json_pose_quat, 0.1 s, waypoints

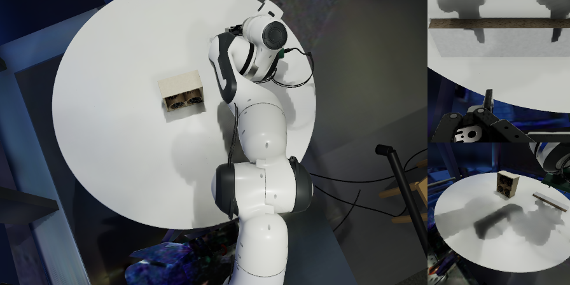R 810 -346 91, 60 -8 -80, 14 99 1, 82. Camera 203 19 1212, 23 -10 -97, -38 -92 0
{"arm": {"position": [0.810, -0.346, 0.091], "rotation": [0.317, 0.071, 0.946, -0.017], "gripper": 0.082}}

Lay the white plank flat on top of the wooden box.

{"arm": {"position": [0.824, -0.344, 0.087], "rotation": [0.313, 0.074, 0.947, -0.025]}}
